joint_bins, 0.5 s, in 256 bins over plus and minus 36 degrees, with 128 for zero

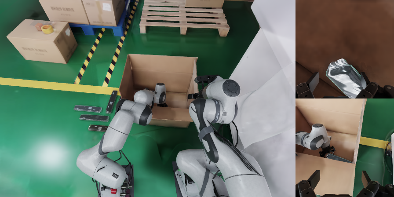R joints -3 -65 -8 -162 -2 127 -9, 349 -300 583, 50 2 -87, 2 -100 -1, 88. L joints -30 70 -3 -70 -11 123 -58, 518 -129 42, -34 -3 -94, 52 -84 -16, 88. Camera -166 18 1354, 56 -2 -83, -6 -100 -2

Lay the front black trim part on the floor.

128 128 128 128 128 128 128 255 124 140 128 151 127 119 122 255
